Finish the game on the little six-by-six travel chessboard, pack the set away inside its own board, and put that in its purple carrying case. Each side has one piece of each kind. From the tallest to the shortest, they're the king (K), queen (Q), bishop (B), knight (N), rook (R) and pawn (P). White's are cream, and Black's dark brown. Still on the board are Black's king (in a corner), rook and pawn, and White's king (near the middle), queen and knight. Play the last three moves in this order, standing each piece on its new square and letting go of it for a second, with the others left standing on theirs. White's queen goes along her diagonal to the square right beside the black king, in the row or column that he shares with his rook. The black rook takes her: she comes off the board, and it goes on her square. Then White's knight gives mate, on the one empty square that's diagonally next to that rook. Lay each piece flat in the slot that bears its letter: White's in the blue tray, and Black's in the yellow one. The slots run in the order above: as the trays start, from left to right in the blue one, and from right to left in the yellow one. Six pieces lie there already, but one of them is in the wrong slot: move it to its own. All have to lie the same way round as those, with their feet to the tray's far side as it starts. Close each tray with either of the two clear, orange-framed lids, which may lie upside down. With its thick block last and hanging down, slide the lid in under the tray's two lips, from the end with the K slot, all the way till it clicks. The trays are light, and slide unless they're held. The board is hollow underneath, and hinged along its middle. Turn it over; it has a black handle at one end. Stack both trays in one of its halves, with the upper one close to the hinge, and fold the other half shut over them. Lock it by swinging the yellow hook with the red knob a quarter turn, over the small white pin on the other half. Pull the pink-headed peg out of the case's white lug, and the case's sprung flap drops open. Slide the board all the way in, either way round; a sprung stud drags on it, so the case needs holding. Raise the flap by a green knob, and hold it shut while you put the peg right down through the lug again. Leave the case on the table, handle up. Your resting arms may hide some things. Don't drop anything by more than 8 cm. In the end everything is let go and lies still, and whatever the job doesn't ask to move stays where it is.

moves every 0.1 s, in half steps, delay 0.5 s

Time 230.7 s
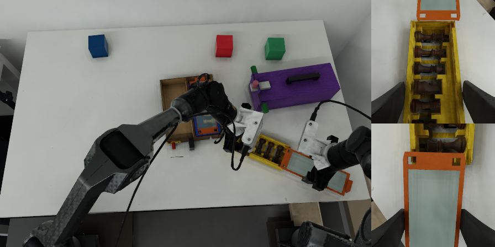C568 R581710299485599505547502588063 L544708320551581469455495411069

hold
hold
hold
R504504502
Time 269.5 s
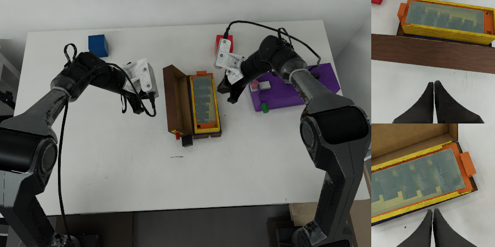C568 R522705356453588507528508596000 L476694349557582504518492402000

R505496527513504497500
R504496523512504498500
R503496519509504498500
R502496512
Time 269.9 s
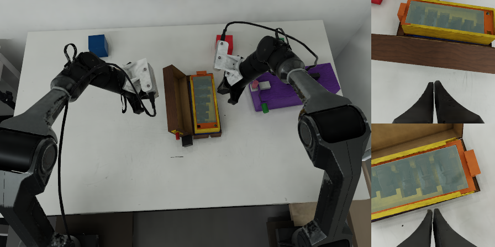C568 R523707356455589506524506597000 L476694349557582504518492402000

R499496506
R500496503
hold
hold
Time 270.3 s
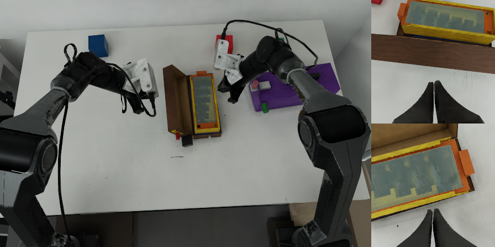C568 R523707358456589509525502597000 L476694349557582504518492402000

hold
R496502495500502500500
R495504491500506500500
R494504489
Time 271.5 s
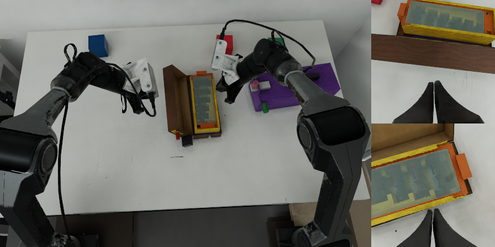C568 R522707359457589513528500596000 L476694349557582504518492402000

R496504493
R499504493
R499504493
R499504493
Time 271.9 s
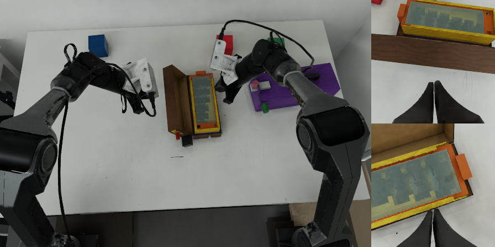C568 R521707359457589513529500596000 L476694349557582504518492402000

R498504494
R499502496
hold
hold
hold
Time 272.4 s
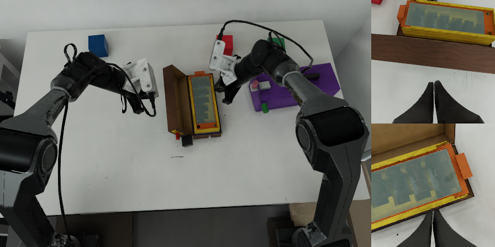C568 R520707359457589513529500596000 L476694349557582504518492402000

hold
R523494499
R545488501502502499500
R551472486509508492500
R553460476516514484500
R544454459526520478500 L514514507503504500500
R536452449533522477500 L529526513507506499500
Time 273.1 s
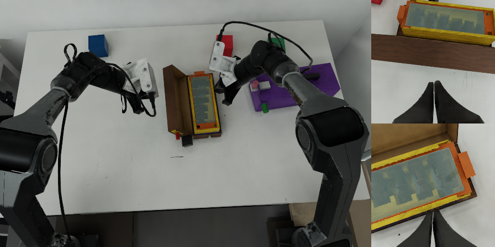C568 R520707358457590512528500596000 L476694349557582504518492402000

R522470466526514484500 L526524512506506498500
R519476466528512490500 L530504511504504499500
R522478458534512490500 L533484509
R520482462532510492500 L532478507
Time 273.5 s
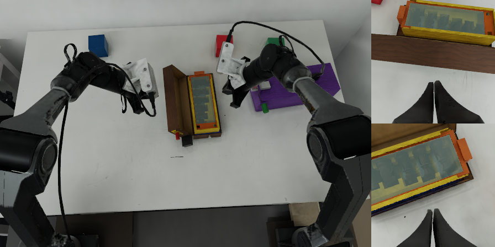C568 R527702354462591519532494594000 L476694349557582504518492402000

R515484459533506496500 L533476502
R511486454537504501500 L537470501
R509488461535502502500 L536470499
R504492458536498509500 L543470498500502497500
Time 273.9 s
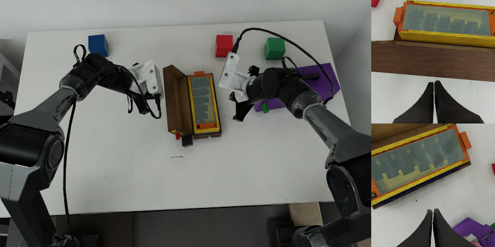C568 R531695345472590534539478590000 L481696351557582504515494401000

R497494453538494515500 L549474496
R495498465533494514500 L541478497
R488504463528492524500 L550482497
R478506458527488532500 L557486500
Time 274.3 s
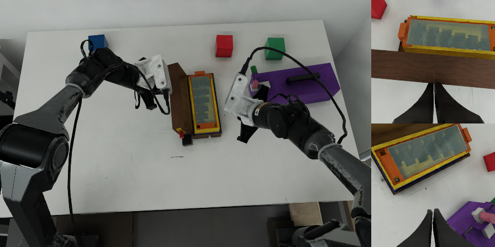C568 R533692335475585547542466584000 L485693352557582505516496401000

R471514459516488541500 L568494501
R462518464506486547500 L571502501
R452518477491484549500 L569512502
R450520487482486547500 L565518506
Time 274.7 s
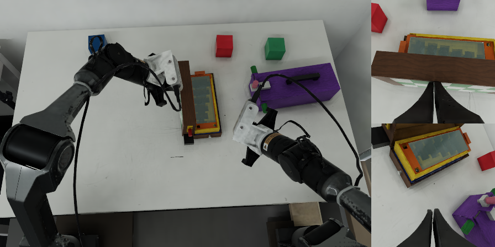C568 R535692323469574560545456577000 L492689353558581506515496401000

R458518496481488534500 L542514507
R460522502479490531500 L535514510
R464524507476492530500 L530514514504496499500
R468520508476494528500 L526512515504496499500
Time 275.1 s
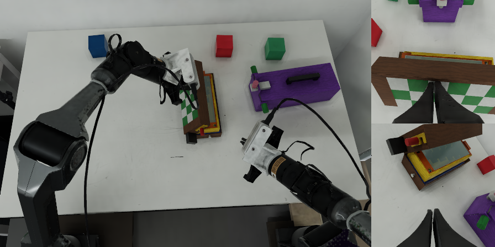C568 R535694316459563566552458574000 L501688353558581504514495401000

R466514515479494528500 L519510513506496501500
R466510518481494527500 L513504513507496499500
R468510518481494527500 L510500512507496499500
R470508517482494525500 L509500514507496499500
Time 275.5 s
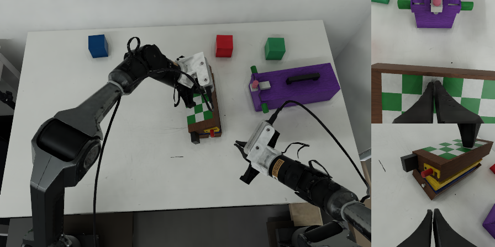C568 R530696315446558560557473578000 L510692352558582501513492401000

R475506510488494520500 L506496513506496498500
R477502506493494516500 L506496513506496498500
R480500504497494513500 L509498514506496498500
R483498504496494511500 L512502514506496498500
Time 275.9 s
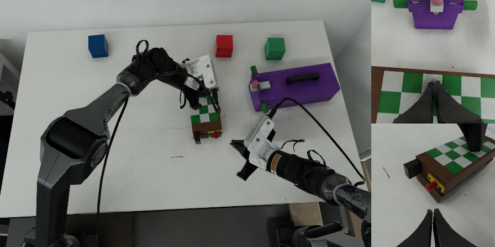C568 R528700317439559553560490579000 L514696352557582501513492401000

R483498504498494510500 L510502512507496499500
R483498504498494510500 L506502511507498499500
R486498502499494508500 L503502510504498499500
R490496501501496507500 L502502509
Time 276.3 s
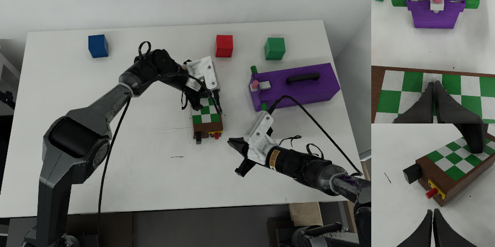C568 R526701318436558550561498579000 L514697352557582501513492401000

R493496501 L502502509
R497498500 L501502507
L501502507
L499502506
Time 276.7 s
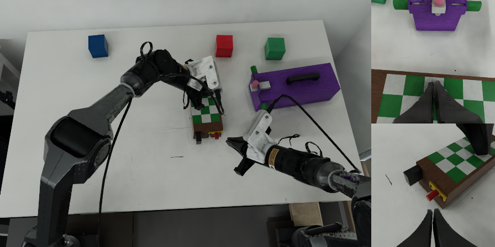C568 R525701318434557549560501580000 L516697353558582502513493401000

L498502504
hold
hold
hold
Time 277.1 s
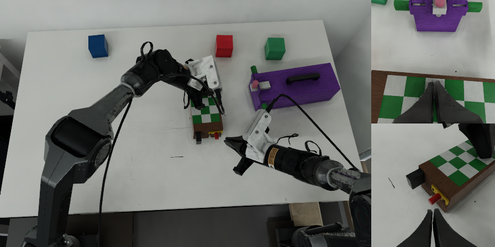C568 R524700318432556548559502581000 L516697353558581503514493401000

hold
R486508512 L499508498
R471514522500502500500 L500514500
R471510522 L499514498
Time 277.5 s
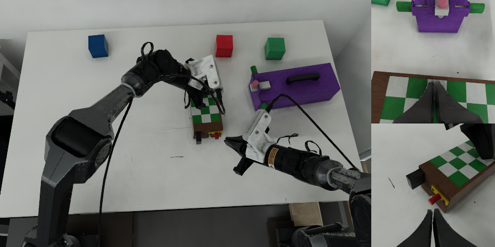C568 R524700318432555548559502581000 L516697354558581504514494401000

R477508519 L499520498
R482512515 L496526498
R485518510 L496526498
R487520506 L495524497
R484514503 L495524494
R482508500 L495524494
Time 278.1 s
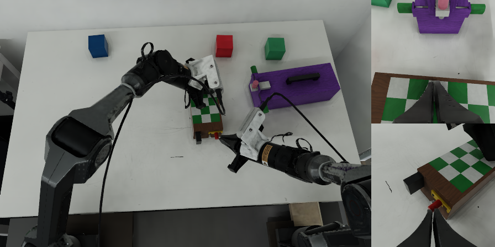C568 R521702321432555548559502580000 L516697354559581505514495401000

R482504500 L495524494
R479502497 L495524494
R478500495 L495524494
R475500495 L495524494
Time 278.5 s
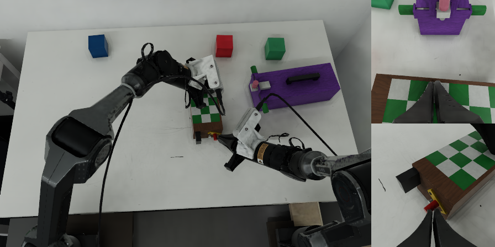C568 R520707322434557549561502579000 L517697355560580505514496401000

R481496495 L495524494
R483494496 L495524494
R485494494 L495524494
R486494493503494500500 L495524494
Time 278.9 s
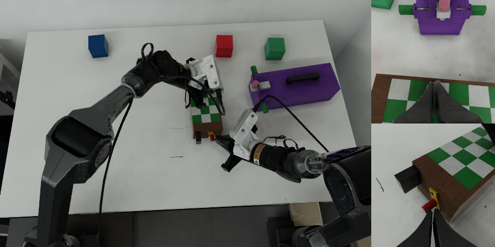C568 R518709322434557549561502579000 L517697355560580505514496401000

R486494493503494500500 L493524495
R486494493503494500500 L493524495
R488494495503494500500 L495524494
R491496495 L495524494
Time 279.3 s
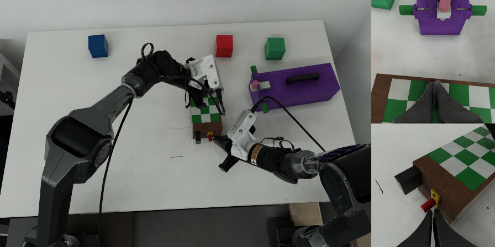C568 R517709322435557550562502578000 L517697355560580506514496401000

R493496495 L495524494
R495498494 L495524494
R496498495 L495524494
R496498495 L494524492
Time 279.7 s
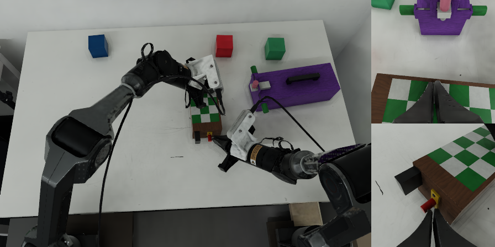C568 R517709323435556551562502578000 L517697355560580506515496401000

R497498497 L495524494
R497498497 L495524494
L494524492
L494524492
L494524492
L494524492
L496522493
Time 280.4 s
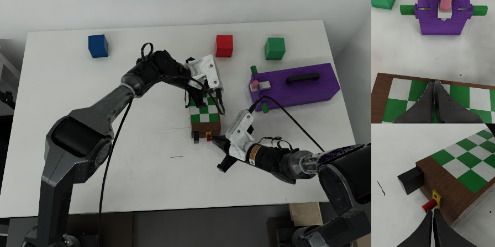C568 R516709322434556550561501579000 L517697355560580506515496401000

L484502490497500505500
L473480486497500505500
L467474483492490509500
R507502505 L465470480489482515500
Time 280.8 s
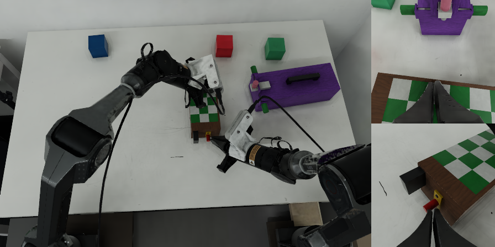C568 R515709322433556550560501580000 L517697355560580506515496401000

R509500508 L469468482484472518500
R508500506 L475466482484466518500
R508502506 L482464481487460519540
R507500505 L483464483490458519540
R507500505 L483464486494454518540
R503500503 L480462488498454517540
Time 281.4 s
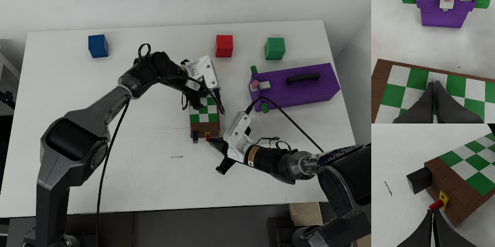C568 R514709321432556548558501581000 L512697353555584506522493403000

R518490487499502498500 L478462492503452516540
R535478473499502496500 L479460494506450513529
R550476461500508482500 L478460495510450512513
R557482453500512469500 L477460498515450511500
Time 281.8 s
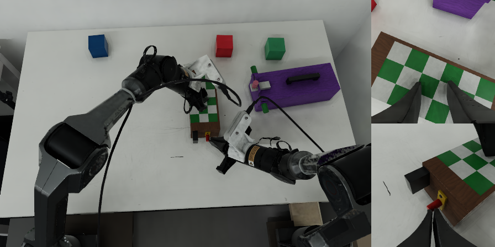C568 R515709321432556548559501581000 L509697350542590508543488411037

R568482475500524466500 L477460501518450509500
R574478501497534469500 L477458504522450508500
R573472528495542475523 L477456504525452505500
R569470542492542481523 L478456505528454503500
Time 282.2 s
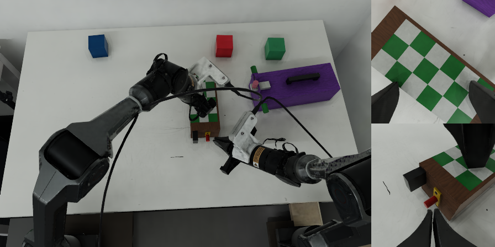C568 R518705320434555551561500579000 L506696346530594515567491426086

R546476537493532488516 L483458511525468502500
R540476542488530489500 L483458514528470500500
R545474554487532487500 L482456513531470500500
R541478549487530490500 L486456514530474498500
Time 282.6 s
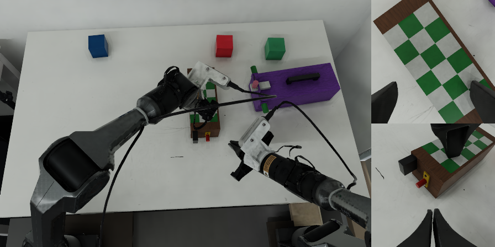C568 R529700317451563560569488571003 L503695342518595525585498447087

R539478553485530494500 L487454516533474496500
R540482558482532494500 L484454516535474495500
R535488551483526496500 L484456516533476496500
R530488555481524495500 L484454516535478495500
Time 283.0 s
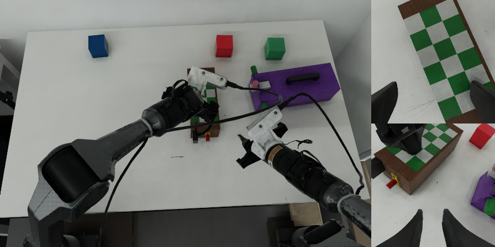C568 R537695324467568566581485557022 L501695340509593534594503467087

R528486562478526495500 L484454516539478494500
R523486556479522497500 L487454516536480493500
R522488557476522499500 L487452516538482492500
R516492554474520501500 L487452516536484491500
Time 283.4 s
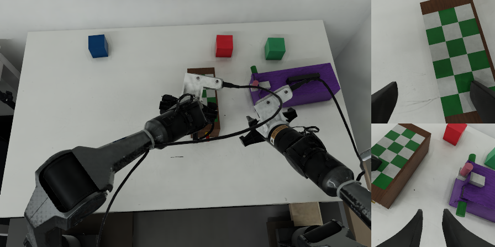C568 R543689333479571567590488541022 L499694338504590544599504484087

R512492552474518501500 L486452517536486491500
R510496534482512500500 L490454519532492494500
R506498526483508498500 L492456522527498501500
R502500522483506498500 L495456522522502505500
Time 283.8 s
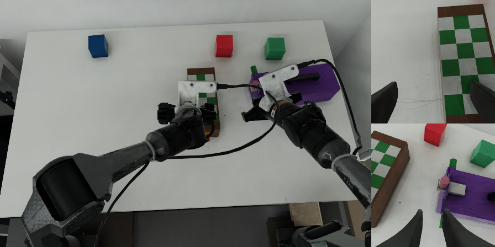C568 R547686342487576564595490530022 L497694336501585553600501497087

R502498522484506500500 L495458522519502507500
R501498517484504500500 L495458522518502506500
R502498512486504499500 L494458524516504507500
R502498509487502497500 L492462522516502507500
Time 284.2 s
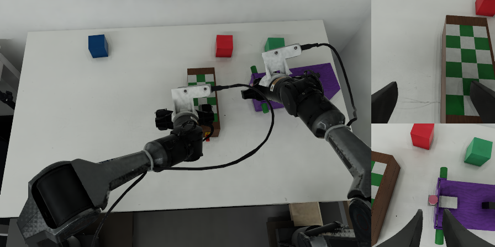C568 R548685352492582556598497519022 L496693335501578562599493507088

R502498509489502499500 L494470518514502507500
R502496509489502499500 L496480514509502505500
R504496505489502499500 L499488508505502503500
R504496499490500498500 L501494504
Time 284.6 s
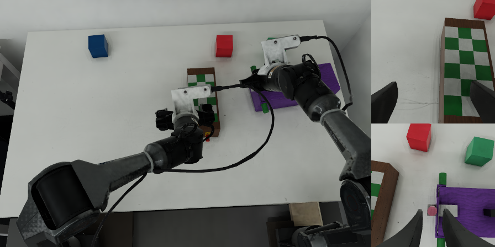C568 R548685356492585552599501515022 L496692335502577564599492507088

R505496493492498496500
R505496491495498497500
R505496491496498495500
R505496491496498495500
